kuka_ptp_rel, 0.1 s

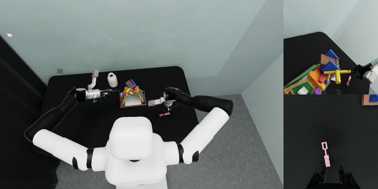R joints 109 49 -131 -107 36 44 41, 392 -233 84, 10 -1 -99, 99 1 10, 29. L joints -84 62 97 -93 -102 29 -27, 485 117 243, 33 -85 -41, -63 -52 57, 24. Camera -132 -21 1238, 50 -3 -87, -6 -100 0

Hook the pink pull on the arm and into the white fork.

R: PTP_REL {A1 -0.19, A2 -0.84, A3 -0.24, A4 0.37, A5 -0.91, A6 0.13, A7 0.77}
R: GRIP(28.0)
L: PTP_REL {A1 0.06, A2 -0.09, A3 -0.02, A4 -0.03, A5 -0.02, A6 -0.20, A7 0.13}
L: GRIP(24.8)
